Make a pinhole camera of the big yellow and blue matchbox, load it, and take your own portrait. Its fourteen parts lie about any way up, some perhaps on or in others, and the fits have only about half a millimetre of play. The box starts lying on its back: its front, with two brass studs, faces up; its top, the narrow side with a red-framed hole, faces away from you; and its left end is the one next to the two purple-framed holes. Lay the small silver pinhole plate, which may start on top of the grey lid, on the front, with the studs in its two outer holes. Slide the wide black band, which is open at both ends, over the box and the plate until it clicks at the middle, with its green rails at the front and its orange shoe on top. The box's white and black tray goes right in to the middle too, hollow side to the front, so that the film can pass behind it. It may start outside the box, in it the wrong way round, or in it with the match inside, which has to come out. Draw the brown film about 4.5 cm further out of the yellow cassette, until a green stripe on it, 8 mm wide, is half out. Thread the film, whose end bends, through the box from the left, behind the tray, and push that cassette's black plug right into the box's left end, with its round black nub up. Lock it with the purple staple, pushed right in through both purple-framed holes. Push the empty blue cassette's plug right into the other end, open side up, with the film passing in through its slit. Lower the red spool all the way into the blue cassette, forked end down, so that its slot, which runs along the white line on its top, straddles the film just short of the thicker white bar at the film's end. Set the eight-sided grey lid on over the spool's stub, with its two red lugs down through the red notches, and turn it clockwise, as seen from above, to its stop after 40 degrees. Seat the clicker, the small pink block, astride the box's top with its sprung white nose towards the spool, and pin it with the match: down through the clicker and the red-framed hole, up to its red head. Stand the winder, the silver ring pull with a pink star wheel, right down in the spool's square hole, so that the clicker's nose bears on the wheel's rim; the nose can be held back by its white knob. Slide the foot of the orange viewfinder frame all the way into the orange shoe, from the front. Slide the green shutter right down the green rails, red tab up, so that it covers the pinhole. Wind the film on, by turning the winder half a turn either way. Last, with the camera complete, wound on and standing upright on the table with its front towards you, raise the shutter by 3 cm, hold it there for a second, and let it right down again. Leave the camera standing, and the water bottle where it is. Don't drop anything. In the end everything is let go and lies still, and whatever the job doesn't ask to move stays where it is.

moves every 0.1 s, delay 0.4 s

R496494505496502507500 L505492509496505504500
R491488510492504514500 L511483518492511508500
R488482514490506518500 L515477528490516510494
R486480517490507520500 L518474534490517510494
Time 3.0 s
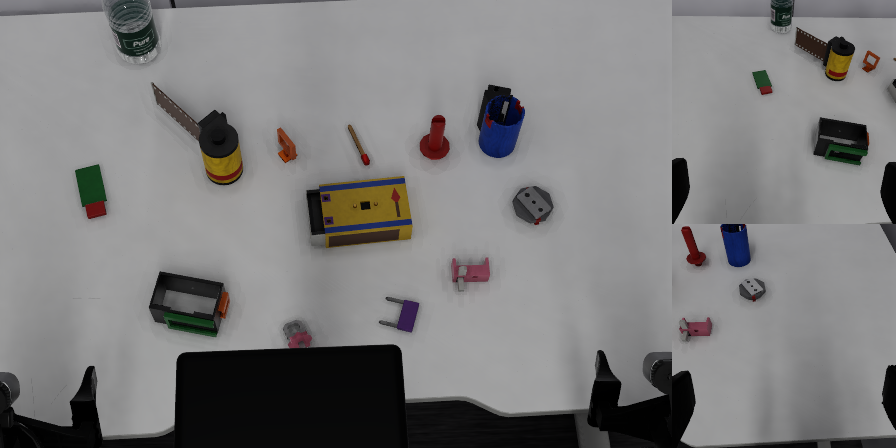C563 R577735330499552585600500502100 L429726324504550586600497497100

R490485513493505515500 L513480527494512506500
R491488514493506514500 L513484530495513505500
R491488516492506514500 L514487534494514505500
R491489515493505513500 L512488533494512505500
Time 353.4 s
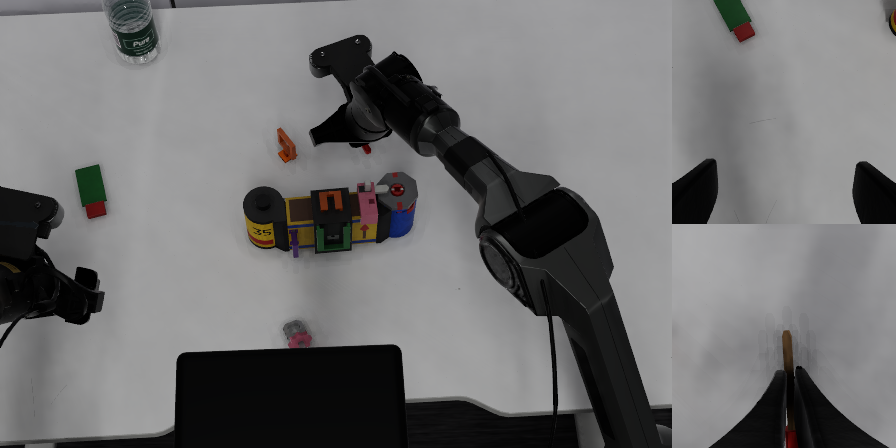C563 R506775420486592536592499539004 L427743354512589545597499477070

R499485491494507506496 L530496503504502499492
R499479488492509508496 L541495504506503498495
R500484492494508506496 L528495503506501499500
R502488492493509506496 L528494504507501499490
R502491491492510506496 L533492504508502498491
R503490489491511507496 L541491505509503497495
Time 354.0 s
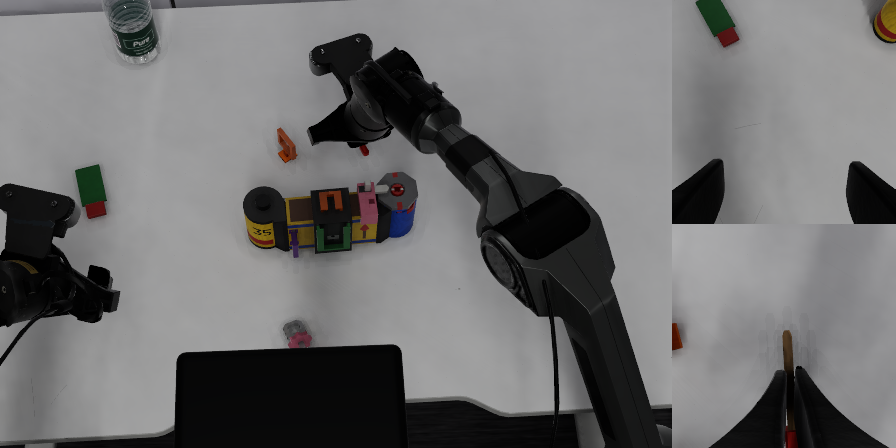C563 R504772417484594531593504535004 L435743355514588546596498474063

R502492493493509506496 L528493504507502498500
R502492493493509507496 L529494504507502498491
R502492492493510507496 L535494505507503498491
R502491489491511508496 L543493506508504498495
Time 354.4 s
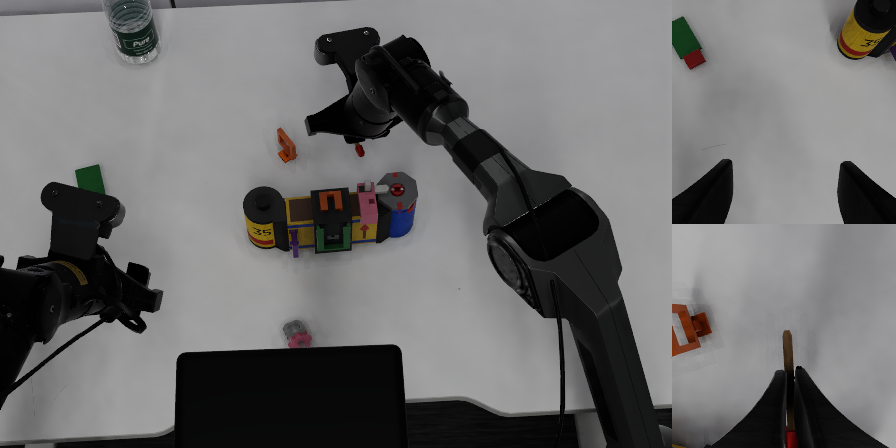C563 R504768414481595526595511528004 L444742356516585550596498471054

R502495492493509506496 L531492506507502498500
R503497490492509506496 L532490507507503497491
R503498489491510506496 L537489507508503497491
R502496487490511507496 L545488507509504496495
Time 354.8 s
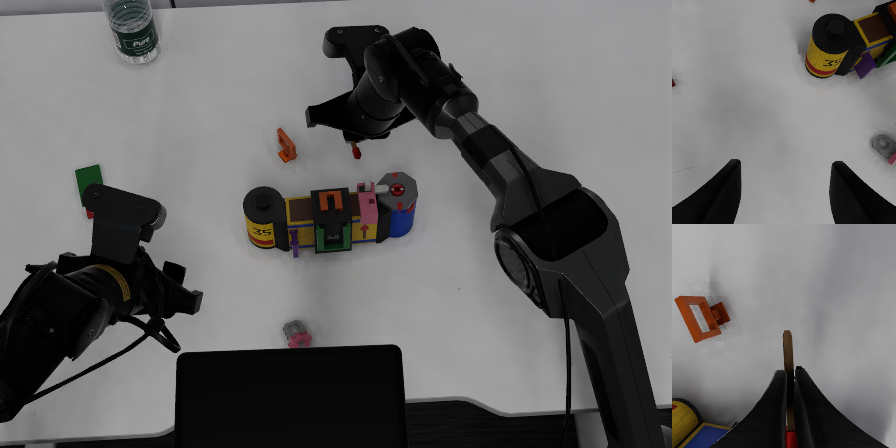C563 R503764411475595521596521517004 L457741357519582554595499468045

R503498491492509505496 L533489506507503496500
R503498490492509505497 L534489505507503496491
R503498489491510506496 L539489505508504497491
R502497487489511507496 L546488505509505496495
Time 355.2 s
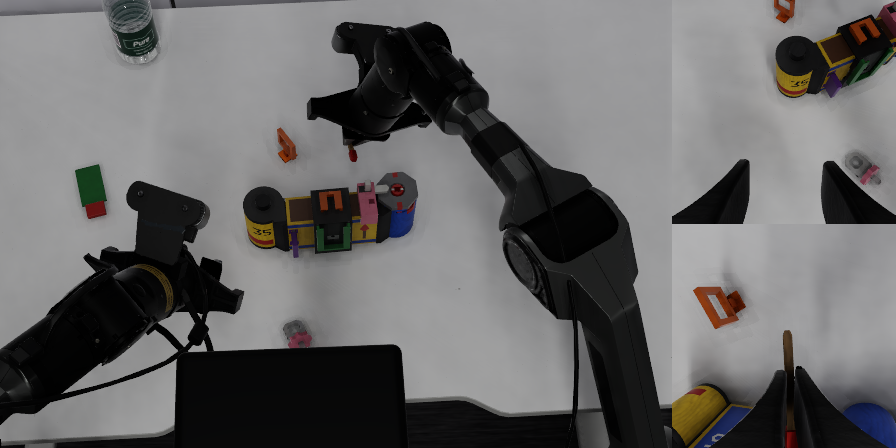C563 R503761408470594516596529506004 L467740359522578559594500465036

R502499490492509505496 L534489505507504496500
R502499490491509506497 L535489504507504496490
R502499489491510506497 L539489504507504496491
R502498487489511508497 L546488504508505496495
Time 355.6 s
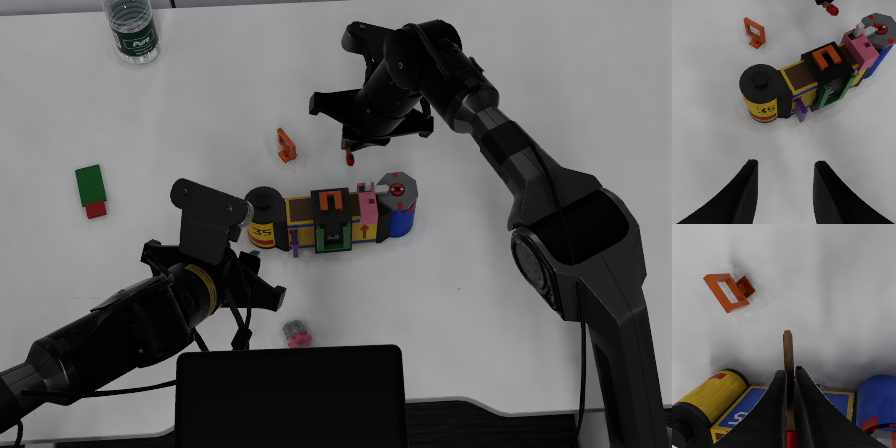C563 R502759405466593512594534497004 L476738360524575562593501463028

R503499491492509505497 L534490502506504496500
R502498488490510507497 L520492501504503497500
R501497485488513509497 L509493500502502498500
R500495481485516511497 L506494499502502498500
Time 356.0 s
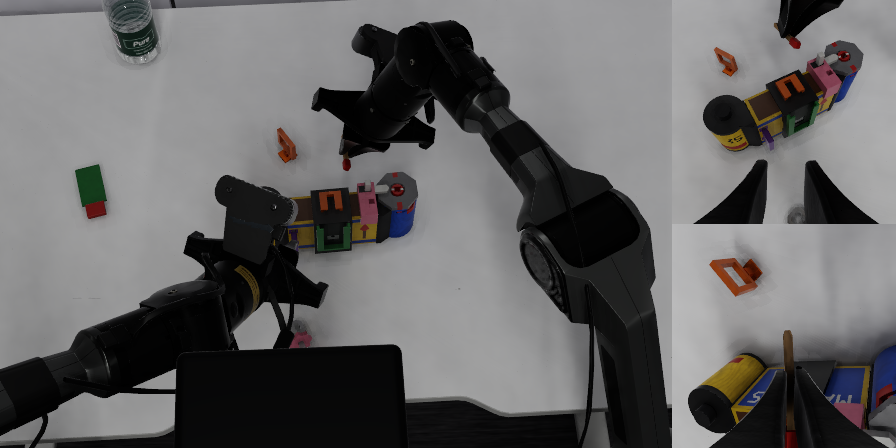C563 R502757402460591507590540484004 L489737363528569566591502459018

R499493481484517512497 L506494499502502498500
R499493482485517513497 L506494499
R499493483485517513497 L504495499
R499493484486518513497 L503496499
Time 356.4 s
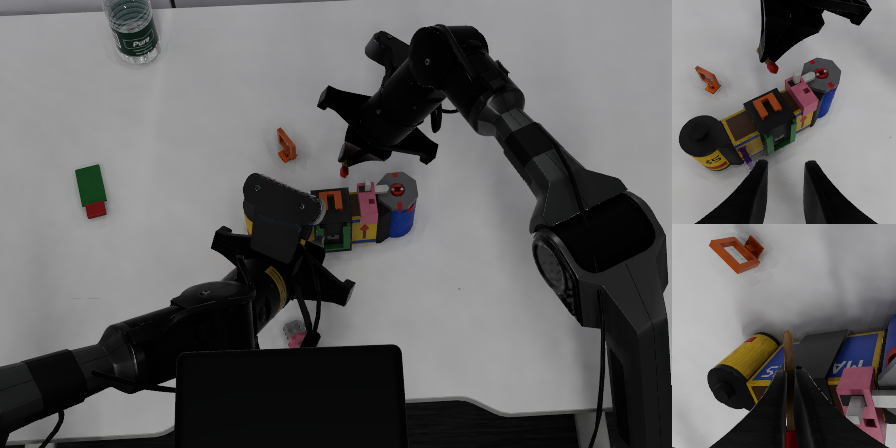C563 R502754397453588501584545469004 L493736363530568567591502458018

R498492485485518513497 L501497500
R498493485485518513497 L501498500
R498494485485518513497
R499495485485518512497
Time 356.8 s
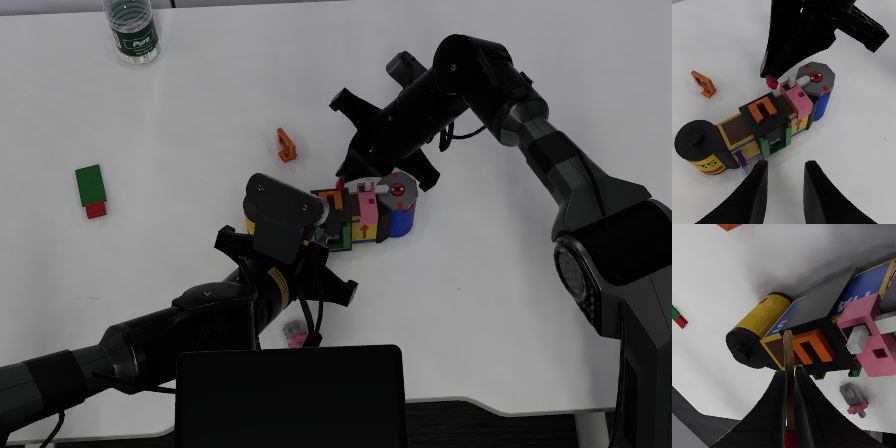C563 R501751389441581496570548447004 L494735363532567568590502456018

R499496485485519512497
R499497486485519512497
R499498486485519513497
R499499487485518512497
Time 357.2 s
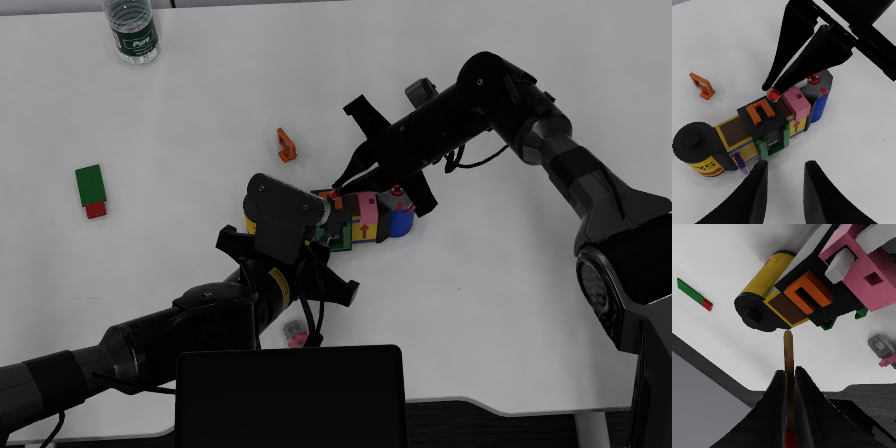C563 R500747383430572494553546429004 L494735363532566568590502456018

R499501488487516511497
R500502492489513508497
R501504495491511506497
R502507496493509505497
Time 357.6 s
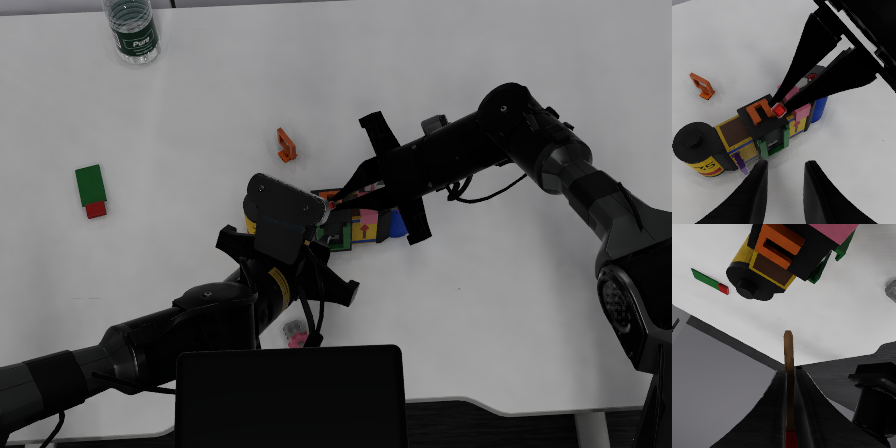C563 R499745377421561497533539414004 L494735363532566568590502456018

R502508496493508505497
R502509496494508504497
R502509496494508504497
R502508497495507503497
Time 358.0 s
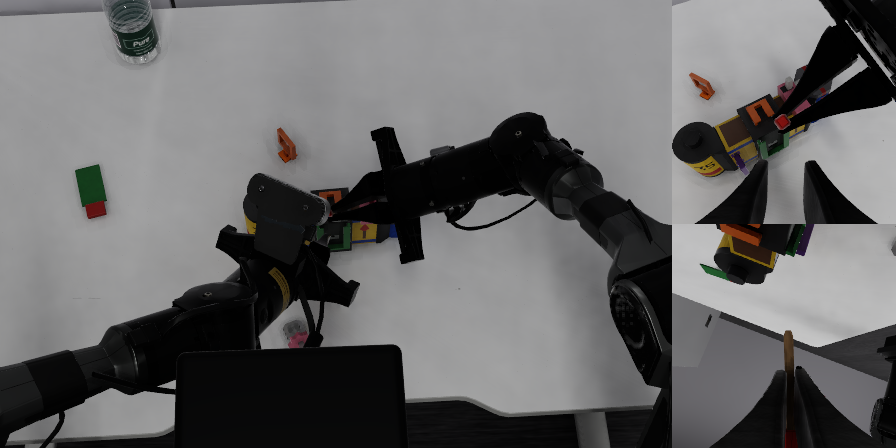C563 R498744373416554501520532407004 L494735363532566568590501456018

R501507499497504502497
R501506500498502500497
R502505500
R502506500
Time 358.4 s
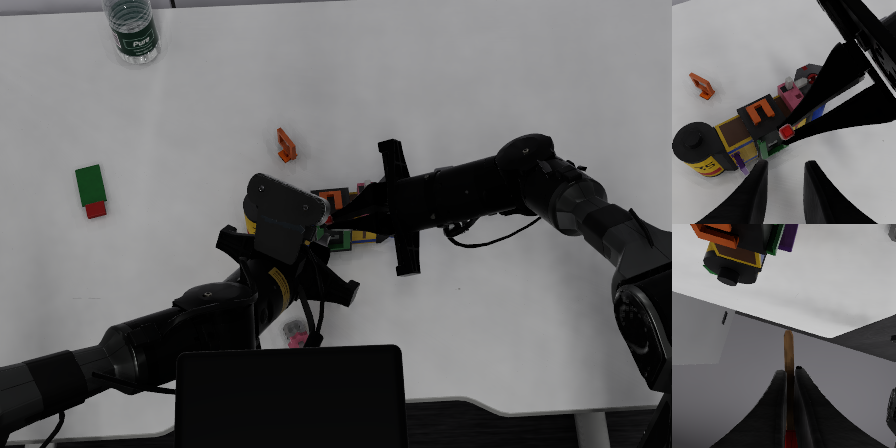C563 R498746372414551503513528405004 L494735363532566568590501456018

R502506500
R502506500
R502505500
R502505500
